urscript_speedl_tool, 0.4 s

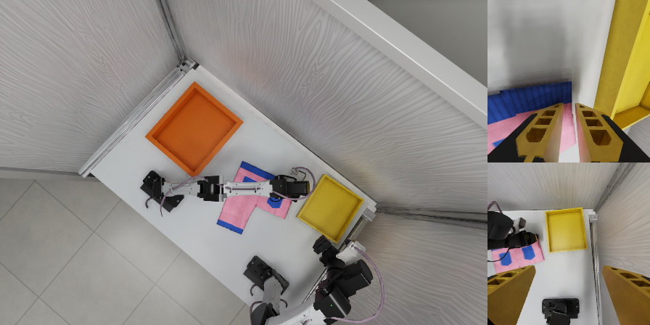R 323 935 -209, 33 86 38, 77 -1 -64, 94. L 231 1221 -18, 40 91 -10, 80 -40 -45, 14. Camera 1254, 0 100 10, 100 0 0

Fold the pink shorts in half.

speedl(in_tool([0.000, 0.000, 0.000, 0.00, 0.00, 0.00]), a=5) # right
rq_move(0) # right
speedl(in_tool([0.000, -0.002, 0.001, 0.01, 0.00, 0.00]), a=5) # left
rq_move(174) # left
